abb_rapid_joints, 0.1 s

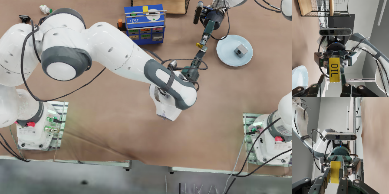R joints 8 47 12 -95 43 65 -57, 322 -195 181, -92 38 0, 0 0 -100, 19. L joints -65 45 -20 -103 128 100 124, 290 -199 180, 89 -46 0, 1 2 100, 29. Camera -250 19 1061, 34 2 -94, 6 -100 0
T_ROB_R: MoveAbsJ [8.3,47.0,12.0,-94.6,42.8,65.1,-57.1], vmax, fine, tool0;
T_ROB_R: g_MoveTo 18.7;
T_ROB_L: MoveAbsJ [-65.3,45.0,-20.3,-102.8,127.8,99.8,124.1], vmax, fine, tool0;
T_ROB_L: g_MoveTo 29.4;

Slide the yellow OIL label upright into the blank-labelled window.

T_ROB_R: g_MoveTo 0.1;
T_ROB_L: MoveAbsJ [-65.3,45.1,-20.0,-102.4,128.7,100.8,125.1], vmax, fine, tool0;
T_ROB_L: g_MoveTo 29.6;
